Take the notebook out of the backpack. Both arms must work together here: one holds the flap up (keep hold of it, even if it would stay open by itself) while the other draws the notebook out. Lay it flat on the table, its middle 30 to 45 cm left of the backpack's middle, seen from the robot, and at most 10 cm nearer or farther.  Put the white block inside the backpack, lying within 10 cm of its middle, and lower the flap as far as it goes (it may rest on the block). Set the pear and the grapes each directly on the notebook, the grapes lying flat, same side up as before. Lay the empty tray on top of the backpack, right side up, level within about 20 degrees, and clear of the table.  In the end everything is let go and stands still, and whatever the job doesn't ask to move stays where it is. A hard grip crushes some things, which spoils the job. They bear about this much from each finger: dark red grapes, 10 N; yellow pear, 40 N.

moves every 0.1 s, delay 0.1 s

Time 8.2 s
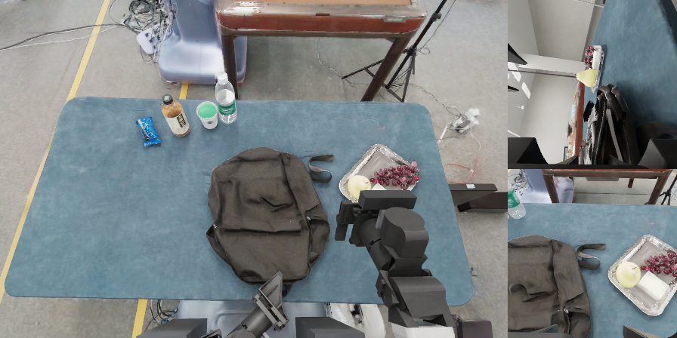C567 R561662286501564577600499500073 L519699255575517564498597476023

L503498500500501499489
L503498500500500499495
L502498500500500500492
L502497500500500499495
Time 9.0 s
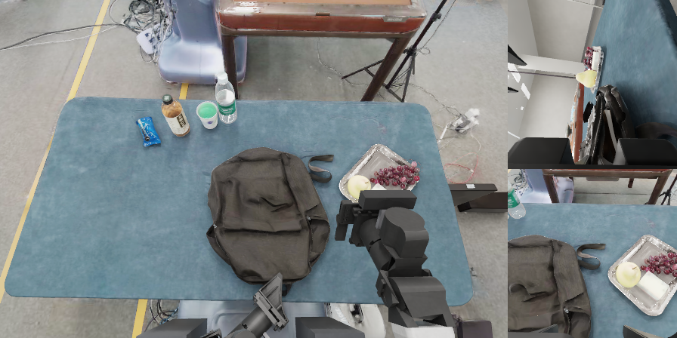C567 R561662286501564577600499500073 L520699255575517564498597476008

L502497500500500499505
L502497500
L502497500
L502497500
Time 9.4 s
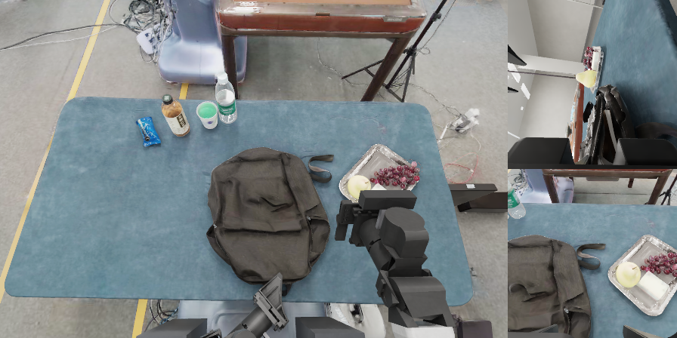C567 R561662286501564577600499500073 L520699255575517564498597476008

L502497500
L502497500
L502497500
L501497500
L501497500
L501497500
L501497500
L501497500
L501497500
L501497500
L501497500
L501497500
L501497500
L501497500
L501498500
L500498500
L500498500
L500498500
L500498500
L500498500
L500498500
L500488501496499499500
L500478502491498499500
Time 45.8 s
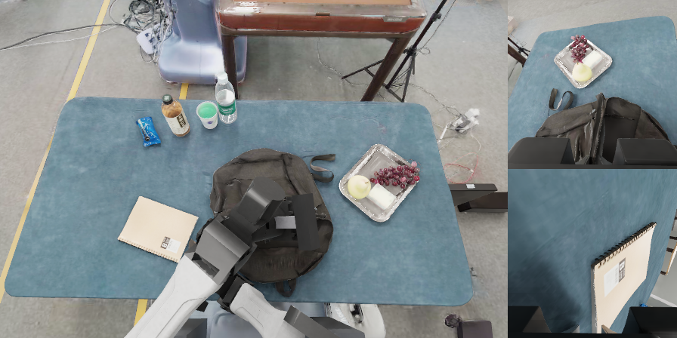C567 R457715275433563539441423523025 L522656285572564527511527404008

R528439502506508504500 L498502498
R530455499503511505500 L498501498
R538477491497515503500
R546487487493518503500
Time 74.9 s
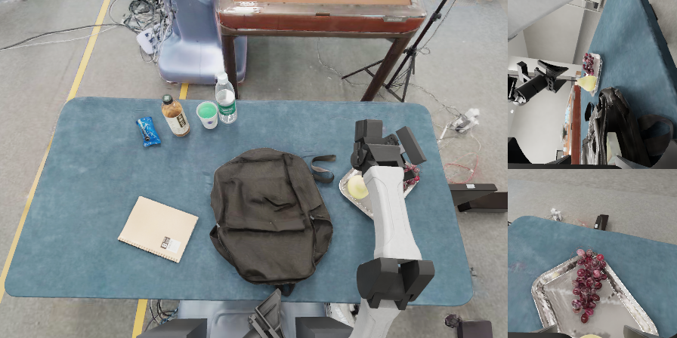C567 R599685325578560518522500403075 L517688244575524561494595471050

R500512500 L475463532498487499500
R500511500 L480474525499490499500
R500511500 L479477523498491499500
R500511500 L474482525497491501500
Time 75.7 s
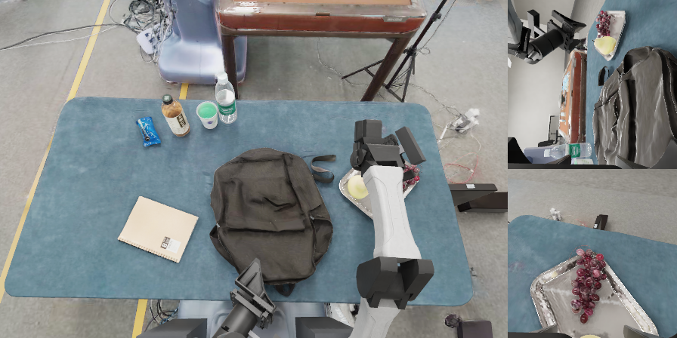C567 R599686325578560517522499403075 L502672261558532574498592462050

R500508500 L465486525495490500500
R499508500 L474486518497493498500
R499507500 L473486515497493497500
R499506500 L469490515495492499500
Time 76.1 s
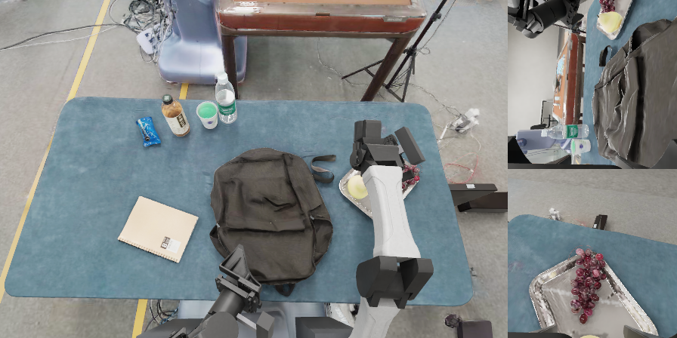C567 R599686325579560517522498402075 L493670268550538578501590456050

R499506500 L461490519494490499500
R499506500 L471489514497493498500
R499506500 L470489511497493497500
R499506500 L466492509495492498500
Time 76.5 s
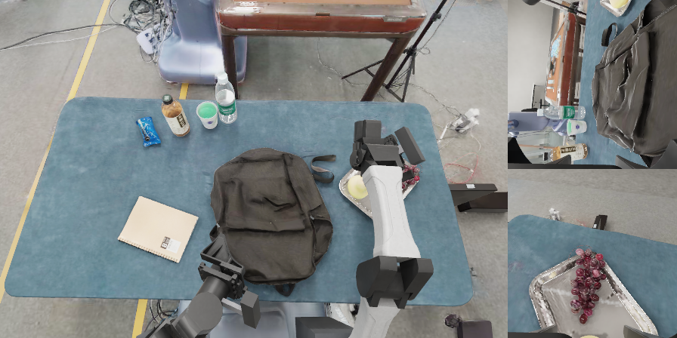C567 R599687325579560517522498402075 L482668273542543580507586450050

R499506500 L459492511494489498500
R499505500 L470491508496492497500
R499505500 L470492506496492496500
R499505500 L464495504495491496500
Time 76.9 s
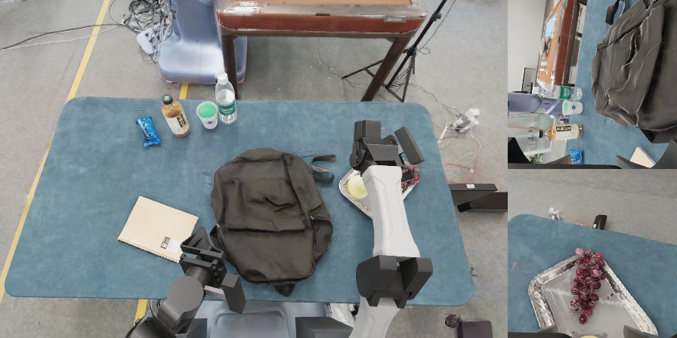C567 R599687325579560516522498402075 L470667277533549581514582444050

R499505500 L457495504494489496500
R499505500 L470493502497493497500
R499505500 L471493500497493496500
R499505500 L466496497495491495500
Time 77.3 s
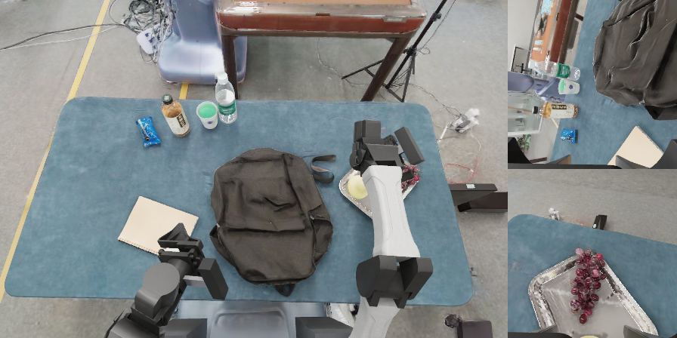C567 R599687325579559517522498402075 L459666278526554580523577441050

R499505500 L459496497494488495500
R499504499 L459494496494488494500
R499503499 L460495494494487493500
R499502499 L465497493495489493500
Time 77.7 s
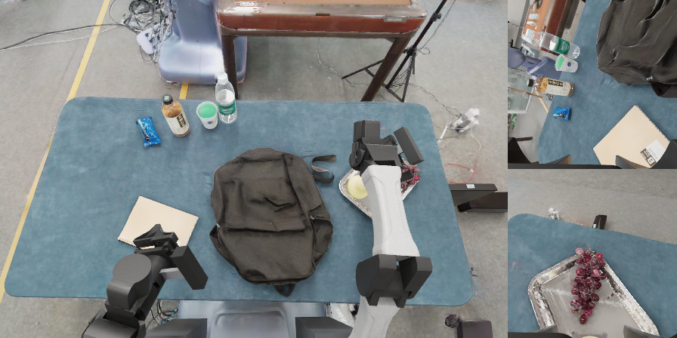C567 R599688325579559516522498402075 L443665277516560578538570439050

R499502499 L465499490494488492500
R499502499 L463500488494487491500
R499502499 L469499490495489493500
R499502499 L470500488495489492500
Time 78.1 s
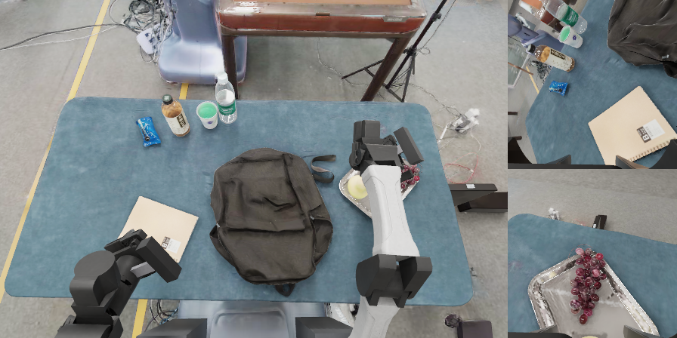C567 R599688325579559516522498402075 L430665273509564576554561442050

R499502499 L468502485494487490500
R499502499 L474502487496489492500
R499502499 L475501485497488491500
R499502499 L472501481496487489500
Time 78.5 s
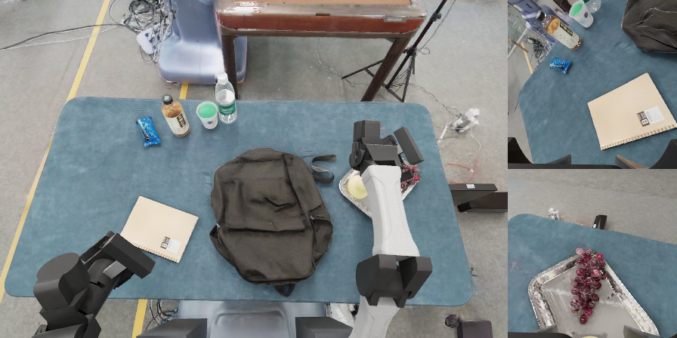C567 R599688325579559516522498402075 L421665268504567574568552448050

R499502499 L478501485497489492500
R499502499 L479500485498489491500
R499502499 L477502480497487488500
R499502499 L471501475497482486500
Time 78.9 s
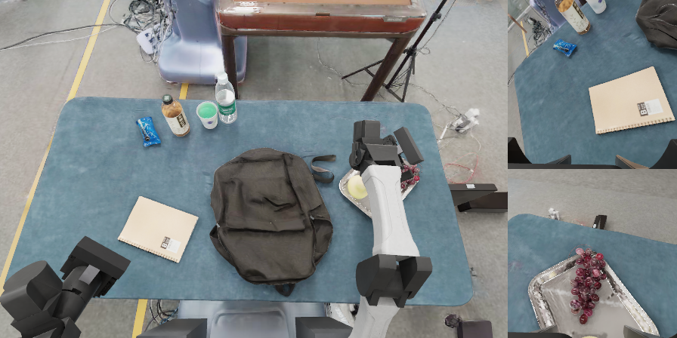C567 R599688325579559516522498402075 L411665262500570571581542459050

R499502499 L473499476498482486500
R499502499 L477499476500483486500
R499502499 L479499476501483486500
R499502499 L488500483501489490500
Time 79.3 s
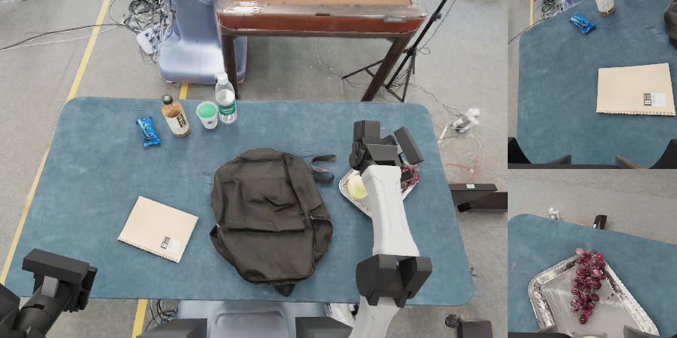C567 R599688325579559516522498402075 L402664253495571570594527479050

R499502499 L490499486502490491500
L491499486502490491500
R499502499 L490500484501489491500
L494501489501493494500
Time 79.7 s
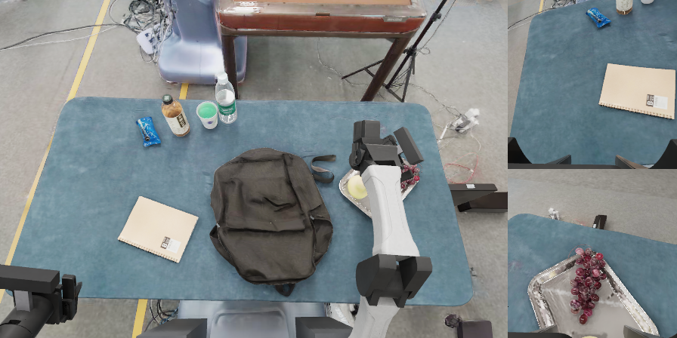C567 R599688325579559516522498402075 L398664248493570571598518492050

L495501491501494495500
L496501490501494495500
L495501490501494495500
L496501490501495496500
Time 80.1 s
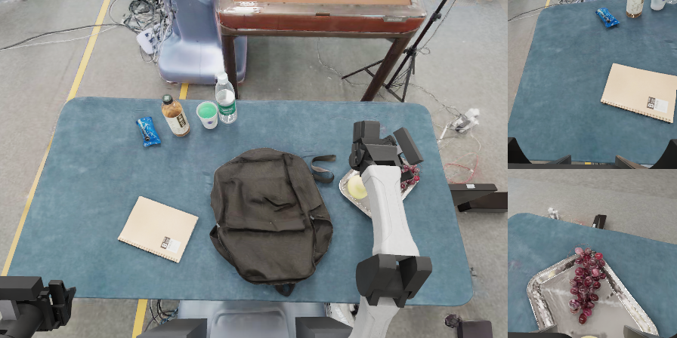C567 R599688325579559516522497402075 L396663245491569572599512500050

L496501491500495496500
L496500491500495496500
L496500492500495497500
L498502494500497498500
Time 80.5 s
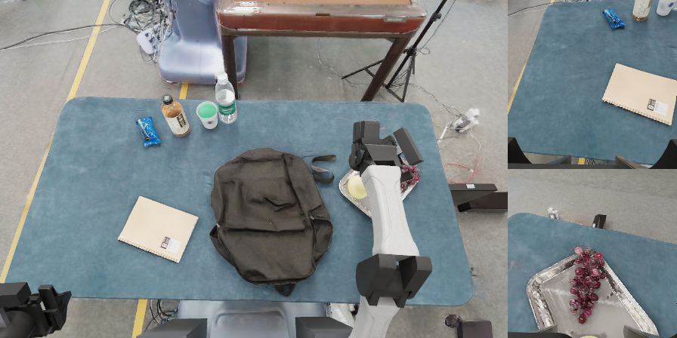C567 R599688325579560516522497402075 L395663243490569572600508506050

L500502495
L500503496
L500503496
L500503497
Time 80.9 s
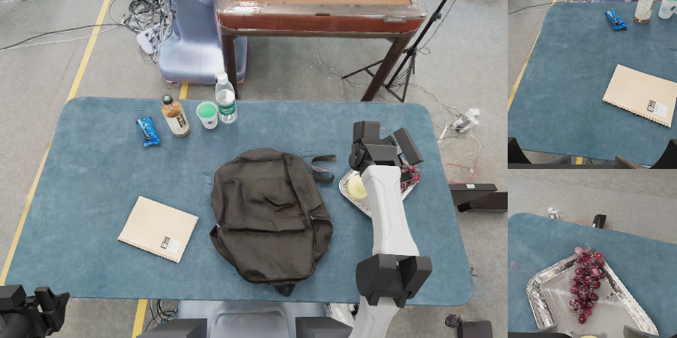C567 R599688325579560516522497402075 L395663243490568572600507507050

L500502496
L500503496
L500503496
L500503496
L500503496
L500503496
L500503497
L500502497
L500502498
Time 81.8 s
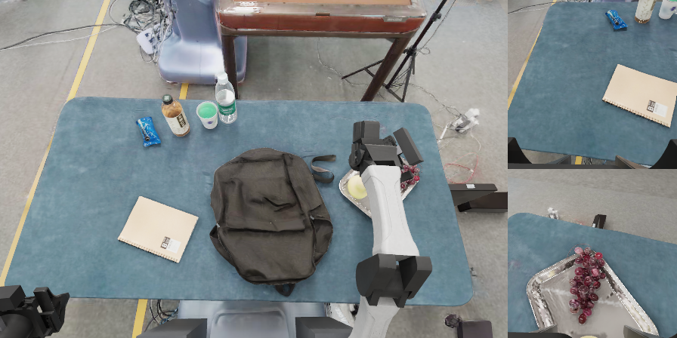C567 R599688325579560516522497402075 L395663242490569572600506507050

L500502498
L500502498
L500502498
L500502498
L500502498
L500502498
L500502498
L500502498
L500502498
L500502499
L500502499
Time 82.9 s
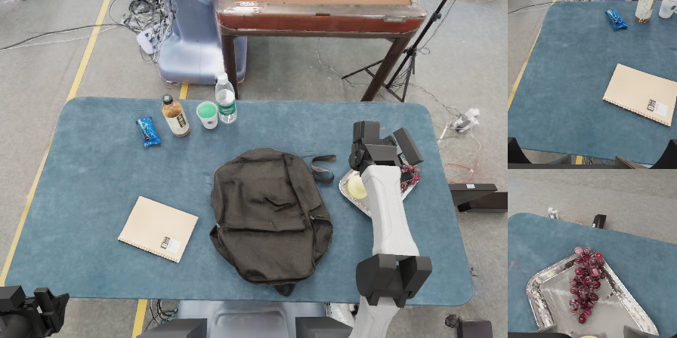C567 R599688325579560516522497402075 L395663242490569572600507507050

R505505502500501499500 L501502499
R510510504500502499500 L501502499
R517519508500503498500 L501502499
R524526509500505497500 L500502499
R528525508500506497500 L500503499
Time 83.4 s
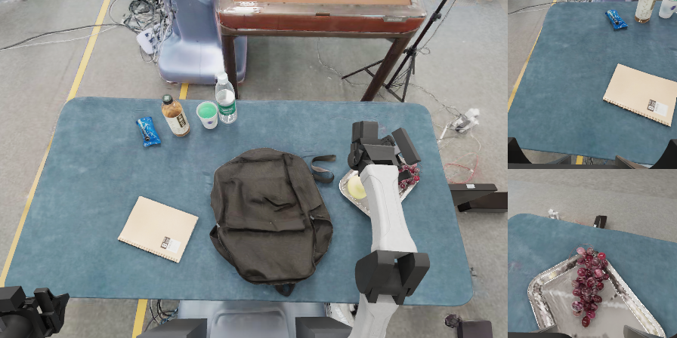C567 R602693327580558515520498402075 L395663242490568572600507507050

R527519506500506497500 L500503499
R523510508502505497500 L500502499
R516499510504503497500 L500502499
R513495511505503497500 L500502499
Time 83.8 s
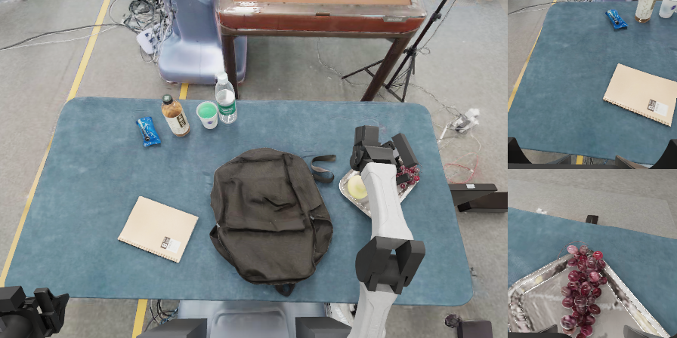C567 R607702328582557509515493401075 L395663242490569572600507507050

R513494510505502497500 L500502499
R514497509504503498500 L500502499
R514499506503503498500 L500502499
R514500505502503498500 L500502500
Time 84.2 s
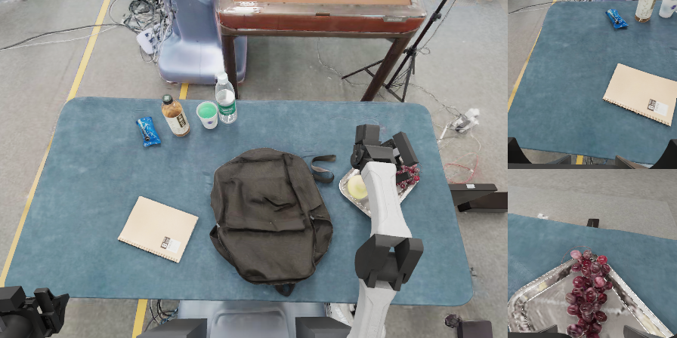C567 R610703330583555509514495401075 L395663242490569572599507507050

R513500505503503499500 L500502500
R512498507503502499500 L501502500
R511496506503502499500 L501502500
R510494505503502499500
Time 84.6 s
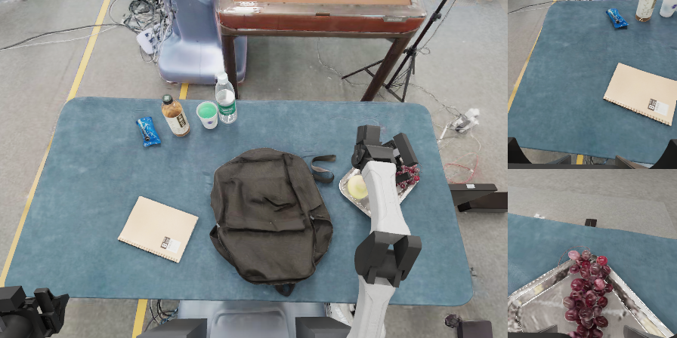C567 R612706331583555507512495401075 L394663242490569572599507507050

R508493504503501499500
R507493504503501499500 L501502500
R507493503503501499500 L501502500
R506493502
